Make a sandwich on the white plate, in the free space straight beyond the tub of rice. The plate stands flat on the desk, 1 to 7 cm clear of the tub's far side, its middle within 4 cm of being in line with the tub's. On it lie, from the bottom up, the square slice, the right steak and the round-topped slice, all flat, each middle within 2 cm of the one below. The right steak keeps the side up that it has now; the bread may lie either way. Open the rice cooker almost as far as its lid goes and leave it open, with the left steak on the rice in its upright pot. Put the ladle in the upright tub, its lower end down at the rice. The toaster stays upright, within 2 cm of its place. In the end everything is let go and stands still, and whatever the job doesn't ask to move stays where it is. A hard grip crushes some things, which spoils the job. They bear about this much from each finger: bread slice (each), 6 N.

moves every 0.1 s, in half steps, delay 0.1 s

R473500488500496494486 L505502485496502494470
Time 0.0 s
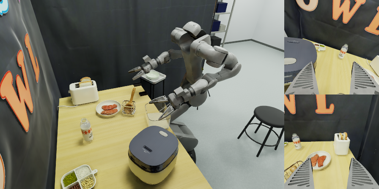C535 R473682581413539470468501595116e628644614 L517677458412535469458470586112e666639526

R444502478500490487486 L511506470491504490470
R429488466497488490492 L508502471491506490486e514516445
R424480464496488492485 L508502471491508490474e518514432
R422482463497488490485 L509504469490508488472
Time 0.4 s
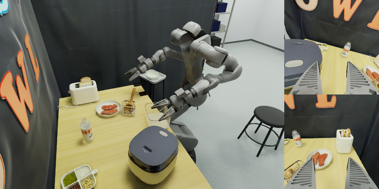C535 R464684578419547465462505592097e611661614 L519678452413539470459478588074e667641521

R424480464499488491492 L507504470491506490485
R423490466499488491486 L507502469491506490473e508510443
R424498470498488489486 L510504466490508488471e511506434
R433504484500490489492e347496616 L509506469490508488486
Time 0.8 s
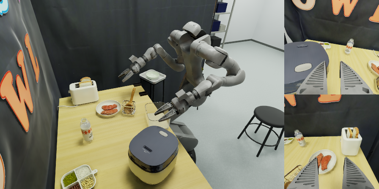C535 R450684570427552456454510588071e576677618 L523679444416545470461489592026e669643510

R431522490504490484494e353482610 L510506467492506493489
R421532490504488482494e350476590 L513508460494504493487
R424528498503490486495e375472567 L513508464496504494493
R433530503503492491493 L510506466496504494495e506494462
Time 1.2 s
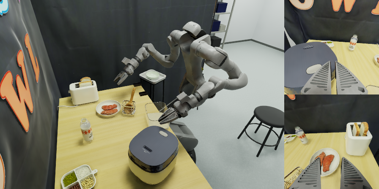C535 R440690568435560452450514586065e558675630 L525680437417547470463494593013e669644503

R452544491500490487493 L513508460496504494495e509488458
R453544494500490489500e444464548 L515508459496502494500
R453544495501490492494e448456555 L514508462497502497493
R456554499502490490494 L514508461497504497493
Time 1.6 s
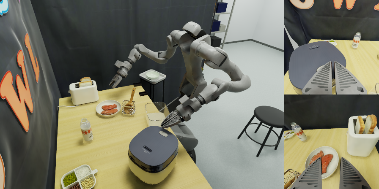C535 R432701565445565447445519581056e545669637 L528682429418549470464498593000e670643497

R456552499502492488500 L513506458495504496500
R451548499502492490494 L504502476
R450544497499490491494e436460517 L498498493
R451540499499492491500e439460514 L498496499
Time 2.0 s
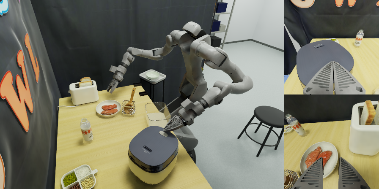C535 R426714563455570444441525577046e536664641 L530683424419550470466500594000e671642493

R461518507 Le505490491
R465510502501498498494 Le506488489
R475520497499496496494
R473516499499496496500
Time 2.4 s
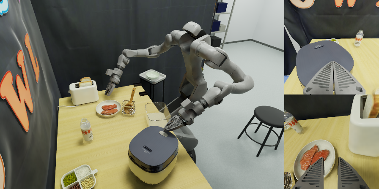C535 R422720563461572443440528575040e528660641 L530683424419550470466500594000e671641493

R475510499501496498500
R477506498501496498500
R481504499
R483502500
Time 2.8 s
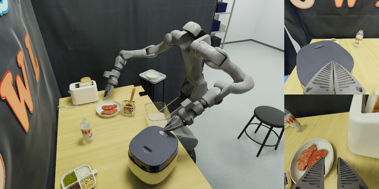C535 R418723563464573442439529574040e524658639 L530683424419550470466500594000e671640492

R488504498498498499500 Le505490491
R491504497 Le506488489
R487502500
R490504498501498498500
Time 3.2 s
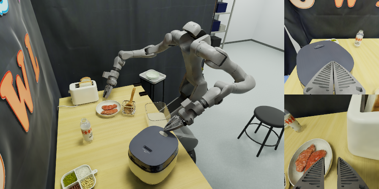C535 R417725563465573441439530573040e522658638 L530683424419550470466500594000e672639492

R492504497
R492496499
R496496499
hold
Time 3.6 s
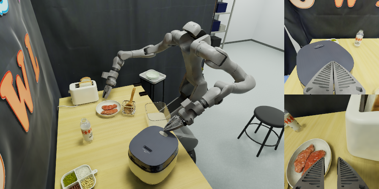C535 R416725562466573441439530573040e520657637 L530683424419550470466500594000e672639491

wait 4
L500504500
L501510498
L501514498
L500510500
L499508502
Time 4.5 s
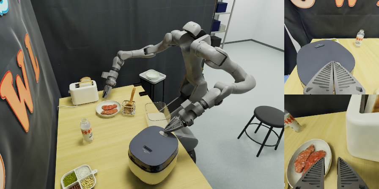C535 R416725562466573441439530573040e520657637 L530684423419550470465500594000e672639491

L499510502
L499508504
L499508504
L499510504
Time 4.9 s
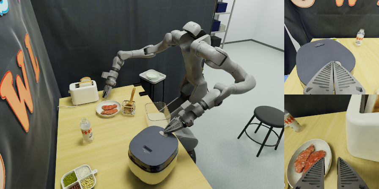C535 R416725562466573441439530573040e520657637 L530686423419550470466500594000e672638491

L499508502e505492493
L499510502e505490493
L501514503
L500500500
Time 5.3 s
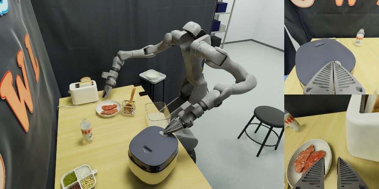C535 R416725562466573441439530573040e520657637 L530687423418549470466501594000e673638490

L500500500
hold
L499504502
L502488513
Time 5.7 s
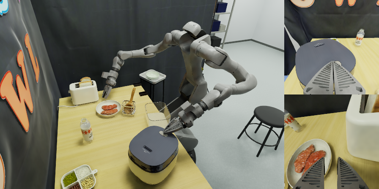C535 R416725562466573441439530573040e520657637 L530686423418549470466501594000e673637491

L503474527
L504470546
L505478555
L505486551
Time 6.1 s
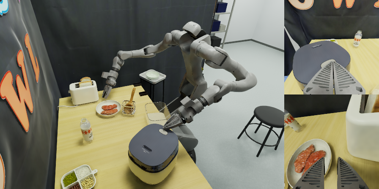C535 R416725562466573441439530573040e520657637 L530680430418549470466501594000e674635494

L506494543e517464523
L506498536e517460517
L505498534
L503498527
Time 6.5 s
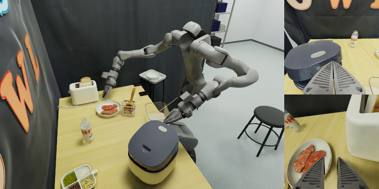C535 R416725562466573441439530573040e520657637 L531679438419550471466500594000e677630498

L502498518
L501496515
L502496513e511470498
L500496511e511468493
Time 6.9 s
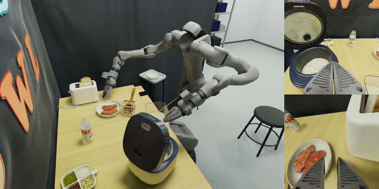C535 R416725562466573441439530573040e520657637 L531679440419550470466501594000e678627499

L501498515
L499498515
L500498511
L501498504e506482496
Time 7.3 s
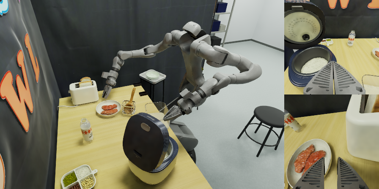C535 R416725562466573441439530573040e520657637 L531679443419550471466500594000e679624498

Le504484495
hold
hold
hold
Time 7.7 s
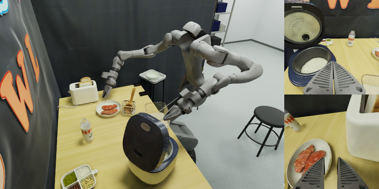C535 R416726562466573441439530573040e520658636 L530679443419550470465500594000e678627495

R495512490 L471504504499498502514
R490524481 L441510510499498502513
R487520476 L434510512497500501511
R488506485 L432508511497500501515
R494498493 L428510512500500500514e434588429
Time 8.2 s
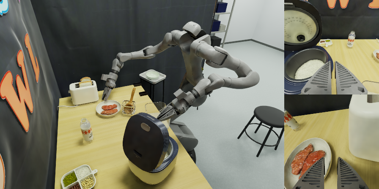C535 R415729559466574441439530573040e519659634 L518682445419550469464500593020e670640486

R496496499 L432506511500500500509e433576433
R495506492 L431506509497500501515
R489516483 L428508510497498501514
R488518481 L433506508497498501509
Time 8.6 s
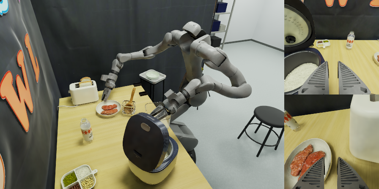C535 R414732558467574441439530573040e519659632 L507685448420550468463500593036e658653478

R487510483 L431504507497498501515
R490508486 L431508509499498502514
R491508488 L437504504499498502508e425538466
R493504491 L462500499e454516468
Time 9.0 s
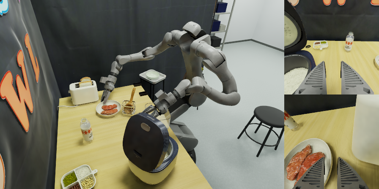C535 R413734555466574441439530573040e517660630 L495687450420550467461499592050e643664473

R495500496 L468500501498500499515
R496498499 L466502505498500499515
L468504505500500500508
L474502501
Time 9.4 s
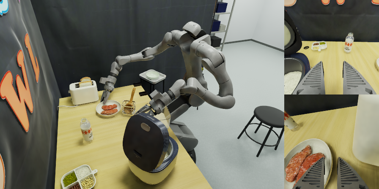C535 R412734555466573441439530573040e517660629 L488688451420550467461499592063e635667469

L481504499e480504486
L485504501e482500485
L487500502
L487500502
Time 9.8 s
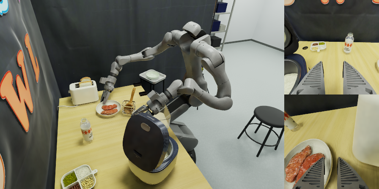C535 R412734555466573441439530573040e517660629 L485688451420550466461500592063e631668468

L489500502
L490502503
L490502503
L494502500
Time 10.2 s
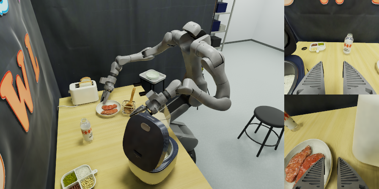C535 R412734555466573441439530573040e517660629 L483689452420550467461499592063e629669467

R500500500500500500460
R500500500500500500460
R500500500500500500479
R500498500500500500493
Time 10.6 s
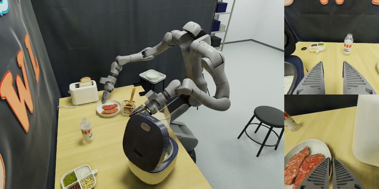C535 R412734555466573441439530573007e517660629 L483688452420549467461499592063e629669467

R500498500500500500493
R500498500500500500493
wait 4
R499482496
R498466493
R493470466499498502493
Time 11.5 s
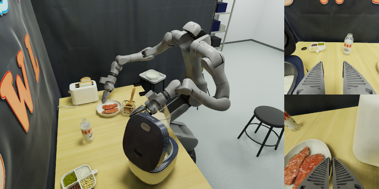C535 R412731553466573441438530573007e516660627 L483689452420550467461500592063e628669467

R490484439499494502493
R494492447
R489492449500496500493
R489500436500494500493
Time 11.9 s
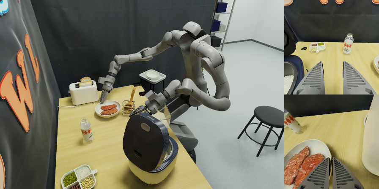C535 R411730543468574440436530571007e512659622 L483689452420550467461500592063e628669467

R489496436498494499493
R492490433497494501493
R499494427499492502493
R502496437500492500493
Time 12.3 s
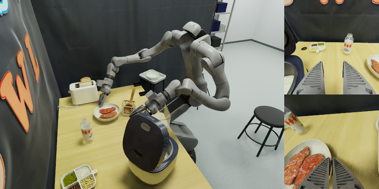C535 R411730532471574439433530568007e509658615 L483689452420550467461500592063e628669467

R507494439499494502493
R518494432497492501493
R522502444500494500493
R525498449500492500493
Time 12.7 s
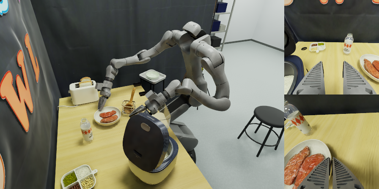C535 R413729520474573437430530564007e508658609 L483689452420550467461500592063e628669467

R535500445500490500493
R527500456500492500493
R532500460500494500493
R542500456500492500493
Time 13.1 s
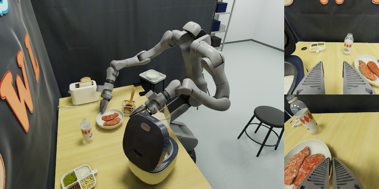C535 R418729512476573436427530561007e508659606 L483689452420550467461500592063e628669467

R543504458500492500493
R550508461501494498493
R558508457501492498493
R556506459499492497493
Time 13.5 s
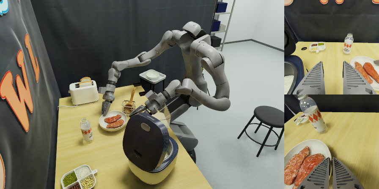C535 R427728504480573435423530557007e510661604 L483689452420550467461500592063e628669467

R556508459501492498493
R561508454501492498493
R558508457499492497493
R556508457499492497493
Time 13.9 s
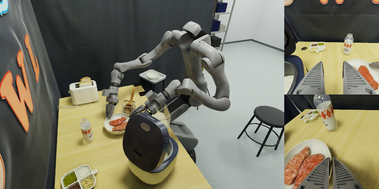C535 R437728495483573434420530553007e512663601 L483689452420550467461500592063e628669467

R556508459501492498493
R556506459500494500493
R537506475
R533512480499496497493
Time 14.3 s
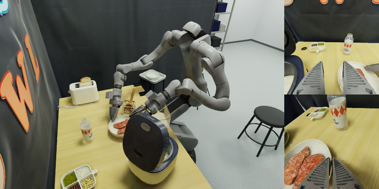C535 R445729489485573433418529550007e515665599 L483689452420550466461500592063e628669467

R528516482
R528516481501496498493
R523514485e500500500
R515512488e499498504
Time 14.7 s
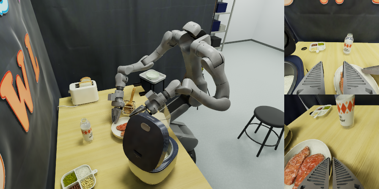C535 R450731486488574433418530548007e516665598 L483689452420550466461500592063e628669467

R501508496
R496510499
R500512500
R503512499
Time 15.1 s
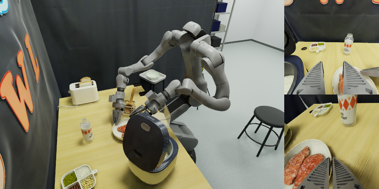C535 R450733485487573433418530548007e516665599 L483689452420550466461500592063e628669467

R501512498
R503514499
R503510499
R503504499
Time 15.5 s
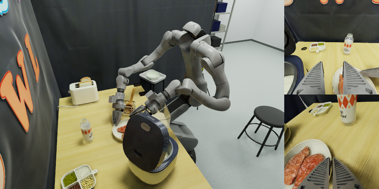C535 R449734485487573433418530549007e516666599 L483689452420550466461500592063e628669467

R504504499
R504504499
R505502498
R505502498
R504504499
R503504499
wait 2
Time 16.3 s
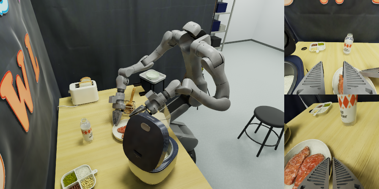C535 R450734485487573433418530548007e516666599 L483689452420550466461500592063e628669467

hold
hold
R501502503500498500525
R501502503500498500525
R497500503500500500521
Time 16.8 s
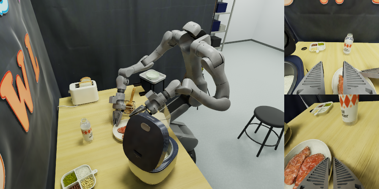C535 R451735485488573433417530548027e516666599 L483689452420550466461500592063e628669467

R494496500
R494496500
R494496500
R496496499
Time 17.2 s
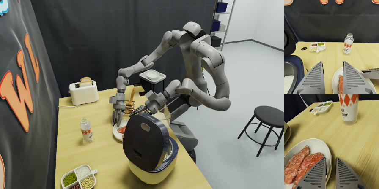C535 R450735485488573433417530548030e516666599 L483689452420550466461500592063e628669467

hold
hold
R502478518497496509500
R506458536495490519500
R516454550494488523505
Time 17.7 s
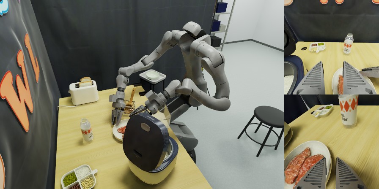C535 R449727488484570430413524543031e517666606 L483689452420550466461500592063e628669467

R519454552494490521505
R516476538498494512500
R519474530498494510500
R521454531498494512500
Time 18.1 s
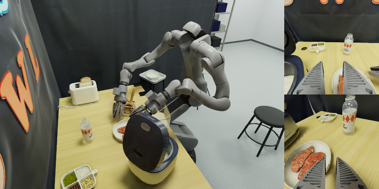C535 R451718495480565427409515538033e520666619 L483689452420550466461500592063e628669467

R524442534497492514500
R521470525500496506500
R523470525497496508500
R525456530497494509500
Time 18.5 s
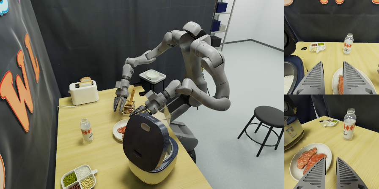C535 R453707500477562425407508535033e522664628 L483689452420550466461500592063e628669467

R529448536498492512500
R525472524500494506500e518496532
R530476528498496506500e526496535 L495526509502496494500
R537470539498496506500 L491550518504494489500
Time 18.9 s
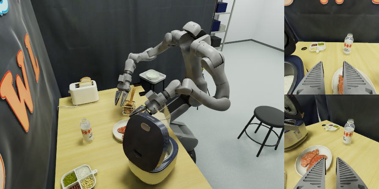C535 R455699505475559423405502532033e525661636 L483691452421551466461500592063e627670468

R543468546498494506500 L487556519506494489500
R547478553499496502509 L488554515506494489500
R551486557501498498509 L487556517506494489500
R556492561504498495506 L487556517507496488500
